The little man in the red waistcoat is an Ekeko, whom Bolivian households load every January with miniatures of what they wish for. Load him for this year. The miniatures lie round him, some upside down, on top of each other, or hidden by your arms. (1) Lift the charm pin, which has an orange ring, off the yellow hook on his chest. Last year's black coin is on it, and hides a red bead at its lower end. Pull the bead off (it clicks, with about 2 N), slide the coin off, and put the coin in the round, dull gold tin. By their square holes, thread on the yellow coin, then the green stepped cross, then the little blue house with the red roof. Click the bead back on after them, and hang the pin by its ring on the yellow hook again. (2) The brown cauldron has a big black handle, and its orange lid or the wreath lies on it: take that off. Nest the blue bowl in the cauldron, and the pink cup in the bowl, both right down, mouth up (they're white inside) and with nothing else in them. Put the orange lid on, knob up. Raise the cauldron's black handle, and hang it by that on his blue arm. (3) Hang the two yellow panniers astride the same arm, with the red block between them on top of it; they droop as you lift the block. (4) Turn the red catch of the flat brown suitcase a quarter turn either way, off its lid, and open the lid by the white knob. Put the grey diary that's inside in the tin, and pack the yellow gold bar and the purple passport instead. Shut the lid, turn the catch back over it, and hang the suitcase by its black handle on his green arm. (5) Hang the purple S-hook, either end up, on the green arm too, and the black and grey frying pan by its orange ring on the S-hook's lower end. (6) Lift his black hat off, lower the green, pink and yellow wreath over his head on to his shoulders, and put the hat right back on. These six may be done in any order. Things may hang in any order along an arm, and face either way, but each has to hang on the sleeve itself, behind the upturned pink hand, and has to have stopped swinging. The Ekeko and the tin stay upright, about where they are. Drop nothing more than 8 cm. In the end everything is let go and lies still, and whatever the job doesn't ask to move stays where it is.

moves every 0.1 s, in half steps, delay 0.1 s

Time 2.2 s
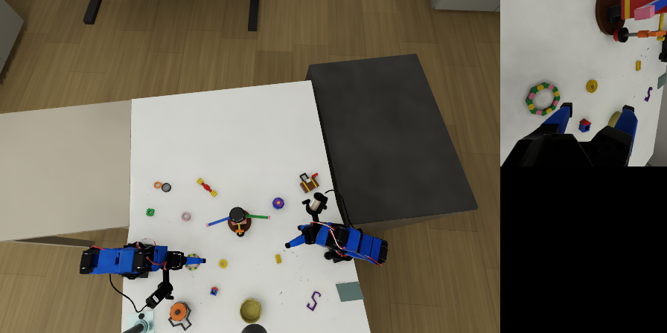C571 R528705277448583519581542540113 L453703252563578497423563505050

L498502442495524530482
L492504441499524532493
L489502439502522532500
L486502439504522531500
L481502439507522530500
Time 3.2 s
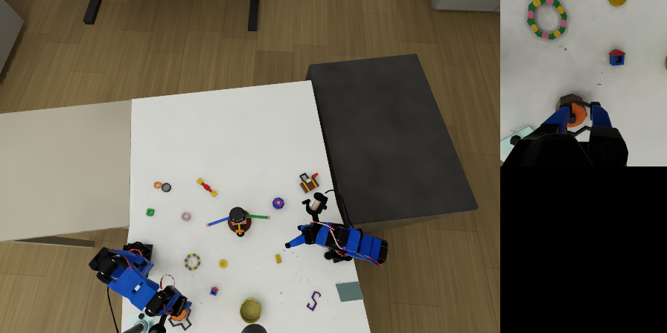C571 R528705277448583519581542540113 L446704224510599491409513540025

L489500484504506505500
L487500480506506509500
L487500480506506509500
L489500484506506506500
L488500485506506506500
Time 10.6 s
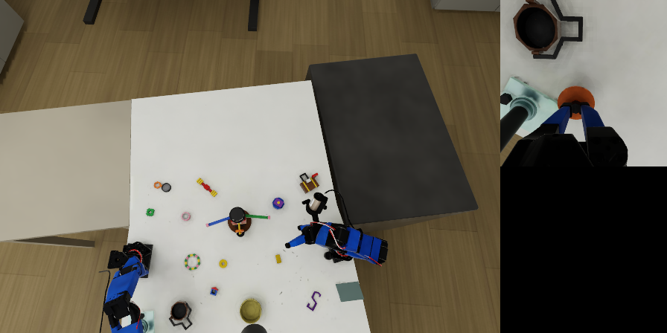C571 R528705277448583519581542540113 L433709194499600500435499576012

L496502500
hold
hold
hold
L502512501500496500490
L505522503500494500490
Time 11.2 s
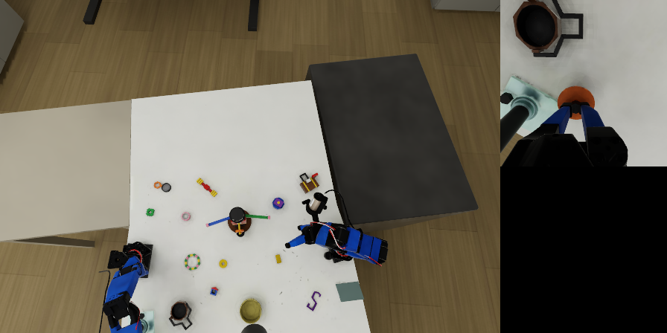C571 R528705277448583519581542540113 L432709194499600501435499576012

L507522504
L505520503
L503518502
L503516502
L503516502
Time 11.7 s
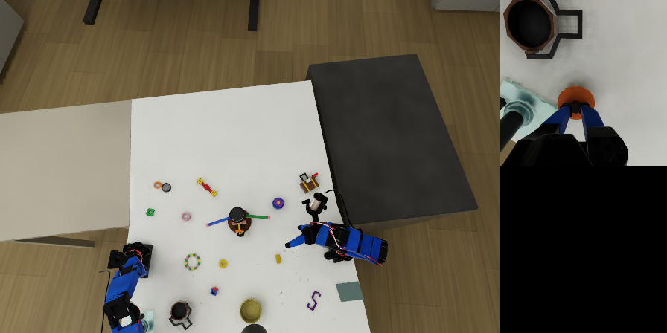C571 R528705277448583519581542540113 L432713194499600500435499576012

L504516500
L503518502
L505512503
L505506503
L503504502
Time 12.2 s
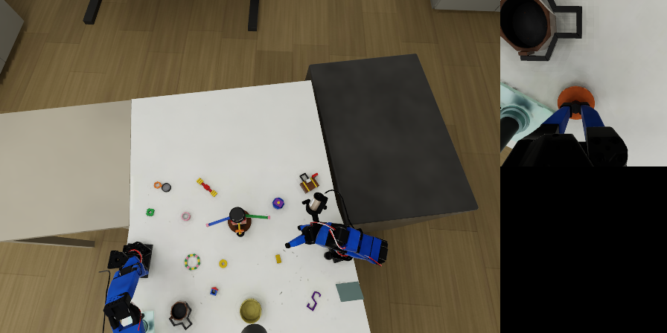C571 R528705277448583519581542540113 L432716194499600501435499576012

L503504502
L503502502
L504500500
L504500500
hold
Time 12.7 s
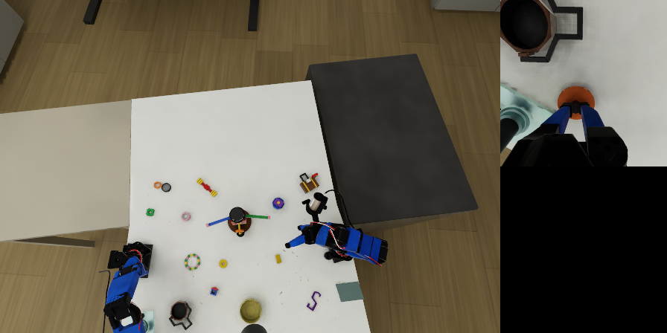C571 R528705277448583519581542540113 L432717194498600501435498576012

hold
hold
R489502517498506487460 L500500500500498500514
R480502537496512476460 L500500500500498500509
R479504546494514475460 L497490498498500499506
R480506547491514476469 L493478496497502498500
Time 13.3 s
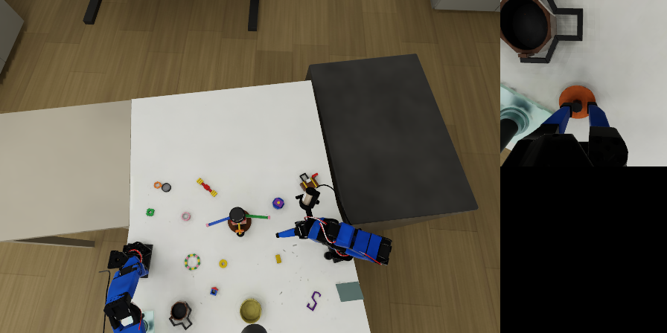C571 R525706282459589519588533534077 L433716194499600501435498576021

R485508543488512474481 L491466499
R486508541488508474491 L494458501
R486506541489506476500 L496468500
R487506537488506481500 L496476495
R487504532491504485500 L494486499
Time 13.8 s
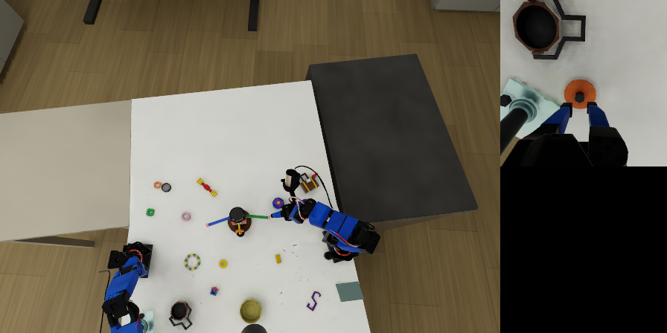C571 R521708292483598511596514524053 L432710195499600500434499575021

R493502526491504488500 L494492499
R497502524494504491500 L496494500
R497504520495502492500 L496496500
R498502515494502494500 L494496499
R499502513494502494500 L494496499
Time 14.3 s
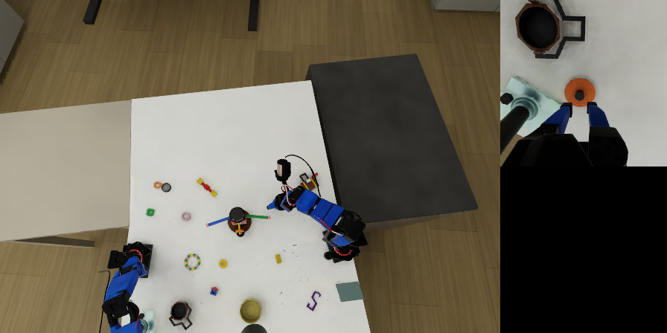C571 R520710298493600505598506520053 L432709195499600500434499575021

R499504516496502495500 L496496500
R499502516496502495500 L497498498
R501502510496502495500
R500500504
hold
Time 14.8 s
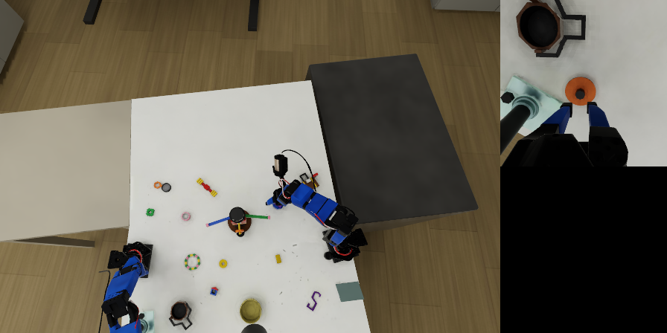C571 R519710301497600502598502518053 L432708195499600500435499576021

hold
hold
hold
R497490498500516500484
R490480496501532503484
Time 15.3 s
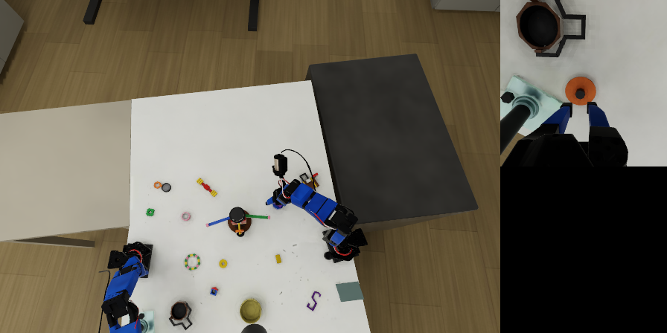C571 R519710301498600501599502516050 L432708195499600500435499576021

R490478496499536502489
R495480497497538501500
R493482496498536499500
R496486495497534498500
R496486495498536499500
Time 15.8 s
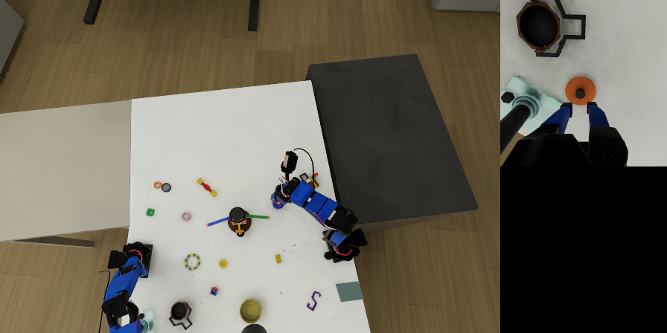C571 R520705301499600499598500478037 L432708195499600500435499576021

R494482494498536499500
R493480496498536499500
R492480497500536500500
R496490495498520499500
R498498496
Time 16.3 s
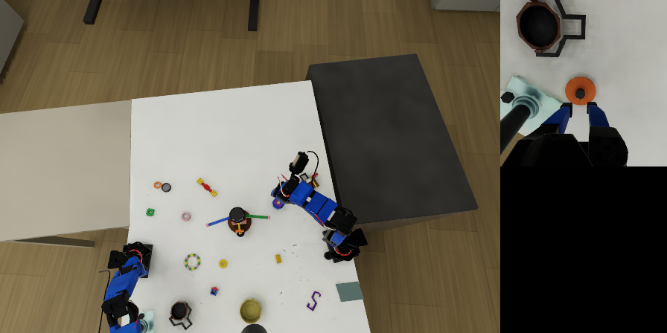C571 R520701300500600499587499450037 L432708195499600500435499576021

R496502495
R498500496
R497500498
R498500496
R497500498
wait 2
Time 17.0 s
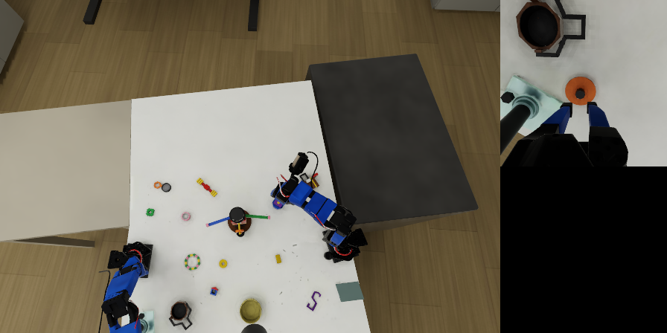C571 R520701300500600498586499450037 L432708195499600500435499576021

hold
R501522498500498500500
R501540498500496500500
R501532498
R501526498
R498528499
